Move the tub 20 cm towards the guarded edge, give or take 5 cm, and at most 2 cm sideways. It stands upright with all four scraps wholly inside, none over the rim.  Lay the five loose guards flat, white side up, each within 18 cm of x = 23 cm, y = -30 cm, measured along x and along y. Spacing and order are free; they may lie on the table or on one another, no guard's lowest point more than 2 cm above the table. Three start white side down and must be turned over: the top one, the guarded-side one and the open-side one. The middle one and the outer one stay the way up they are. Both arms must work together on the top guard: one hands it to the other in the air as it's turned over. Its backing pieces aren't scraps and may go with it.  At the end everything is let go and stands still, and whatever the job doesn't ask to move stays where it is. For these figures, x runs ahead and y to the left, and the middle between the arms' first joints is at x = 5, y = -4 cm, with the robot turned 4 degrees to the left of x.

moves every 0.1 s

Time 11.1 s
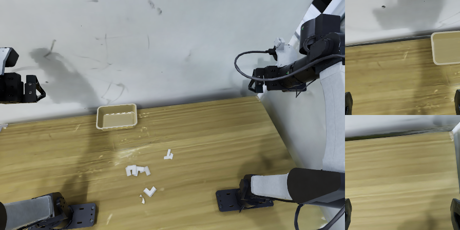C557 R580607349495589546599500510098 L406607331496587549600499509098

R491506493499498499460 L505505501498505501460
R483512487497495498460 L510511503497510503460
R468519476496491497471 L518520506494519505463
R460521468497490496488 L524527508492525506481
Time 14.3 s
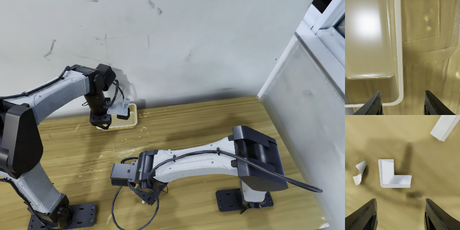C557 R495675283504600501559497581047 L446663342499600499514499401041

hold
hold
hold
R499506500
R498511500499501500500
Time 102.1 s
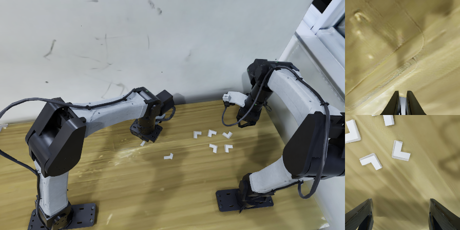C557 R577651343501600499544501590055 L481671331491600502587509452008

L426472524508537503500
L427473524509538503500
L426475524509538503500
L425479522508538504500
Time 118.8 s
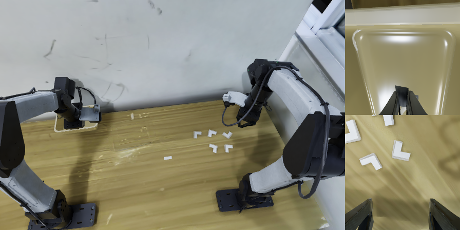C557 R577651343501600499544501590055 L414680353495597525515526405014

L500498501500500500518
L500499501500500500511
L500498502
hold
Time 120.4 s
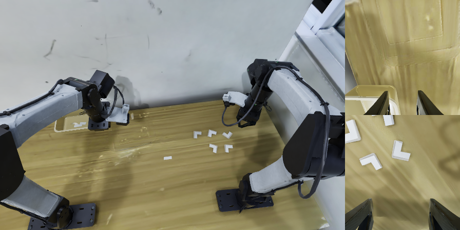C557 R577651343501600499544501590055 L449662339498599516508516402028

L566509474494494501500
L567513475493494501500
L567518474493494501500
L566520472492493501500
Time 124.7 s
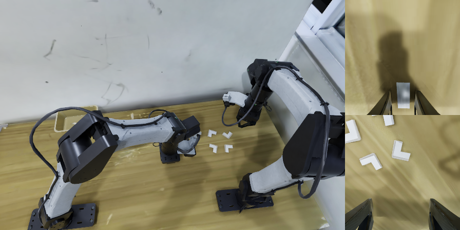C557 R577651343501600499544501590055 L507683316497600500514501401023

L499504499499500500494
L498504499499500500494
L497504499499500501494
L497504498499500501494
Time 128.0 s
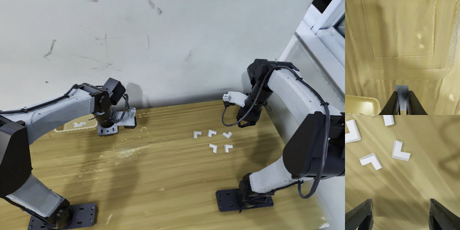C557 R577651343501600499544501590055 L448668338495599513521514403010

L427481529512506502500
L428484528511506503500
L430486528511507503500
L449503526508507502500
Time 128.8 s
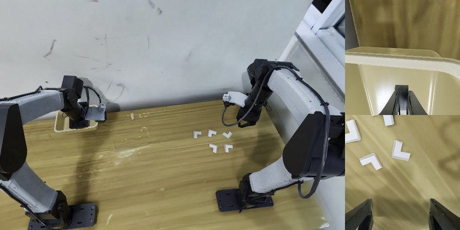C557 R577651343501600499544501590055 L419679352494597524516524404010

L495505508
L495498506
L495494506
L495492506
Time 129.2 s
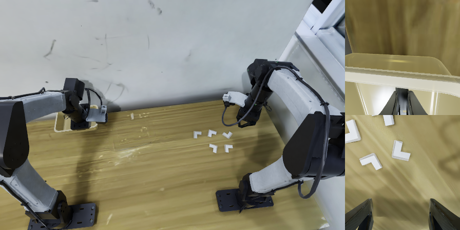C557 R577651343501600499544501590055 L419681352494597523515524404010

L495492506
L495492506
L495492506
L496492506
L498492506
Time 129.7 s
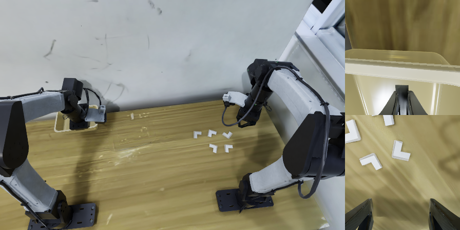C557 R577651343501600499544501590055 L418681352494597523515524404010

L499492506
L500492506
L500492506
L500493506
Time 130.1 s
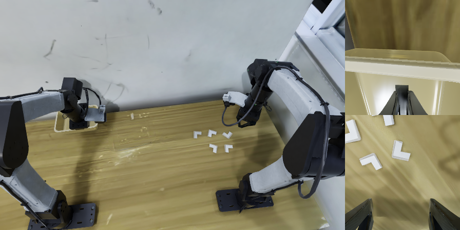C557 R577651343501600499544501590055 L418680353494597524515525404010

L500494504
L500496502
L500496502
L500498501
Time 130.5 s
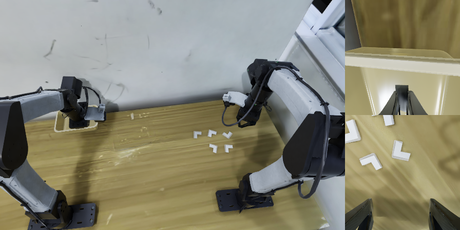C557 R577651343501600499544501590055 L418679354494597525515526405010

hold
hold
hold
L500500500500500500516
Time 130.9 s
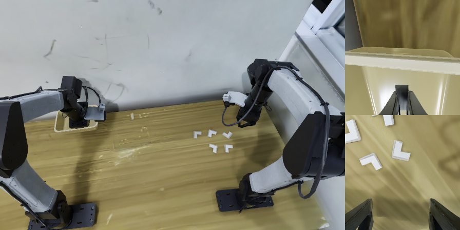C557 R577651343501600499544501590055 L418679354494596526515526405013

L500500500500500500516
L500500499500500500509
hold
hold
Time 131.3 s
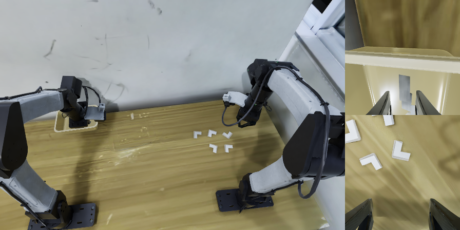C557 R577651343501600499544501590055 L418679354494596526515527405025

hold
L500492496497500499500
L501482493496500499500
L502464491492500498500
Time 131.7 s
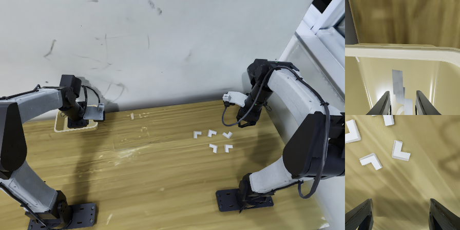C557 R577651343501600499544501590055 L418676351495598520515521403025

L503452491490499497500
L503448493489499497500
L503451493489499497500
L503462494491499497500
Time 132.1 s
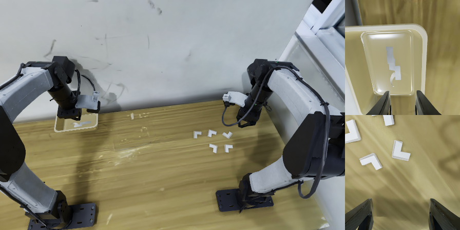C557 R577651343501600499544501590055 L419657347497600507516507402025

L502474495492499497500
L502488495492499498500
L502497497493499498500
L501505498494499499500
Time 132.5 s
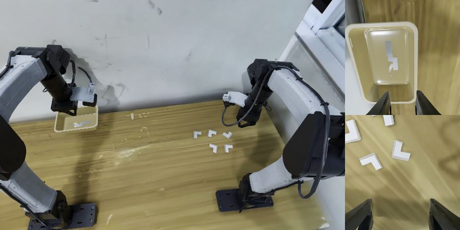C557 R577651343501600499544501590055 L420649346499600504516504401025

L501508498494499499500
L500509498495499500500
L500510499495499500500
L500510499495499500500
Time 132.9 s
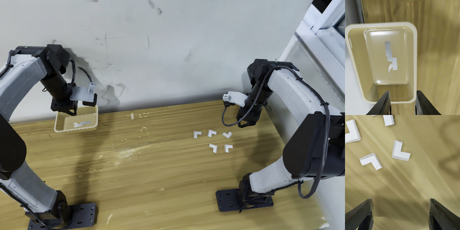C557 R577651343501600499544501590055 L420649346499600503516503401025

L500510498495499500500
L500508498496499500500
L500503499
hold
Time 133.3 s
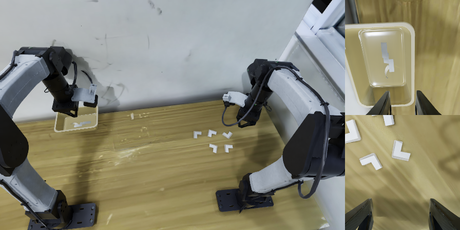C557 R577651343501600499544501590055 L420651346499600499517499401025

hold
hold
hold
hold
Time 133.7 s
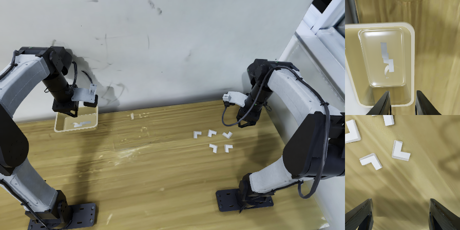C557 R577651343501600499544501590055 L420651346499600499517499401025

hold
hold
hold
hold
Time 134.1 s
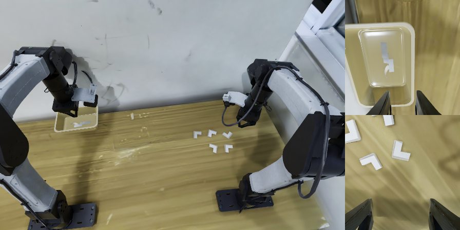C557 R577651343501600499544501590055 L420651346499600499517499401025

hold
hold
hold
hold
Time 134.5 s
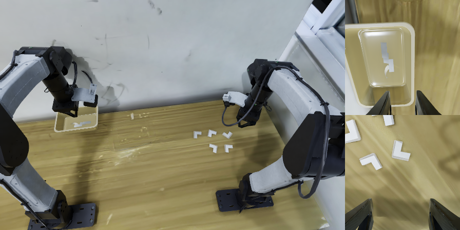C557 R577651343501600499544501590055 L420651346499600499517499401025

done
